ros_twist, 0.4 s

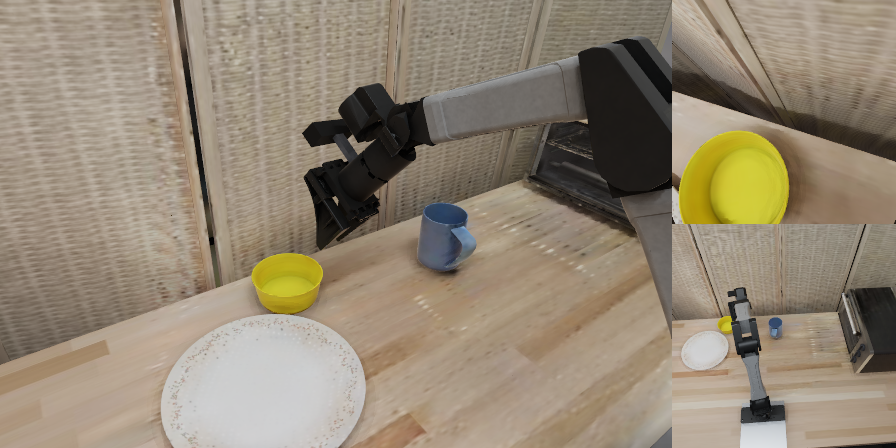R 512 130 95, 54 37 -75, 36 -91 -19, 46. Camera -2 468 497, 71 -48 -52, -55 -84 2

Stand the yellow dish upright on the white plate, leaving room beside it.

twist: {linear: {x: 0.053, y: 0.030, z: -0.084}, angular: {x: 0.00, y: -0.03, z: 0.01}}
gripper: {position: 0.046}
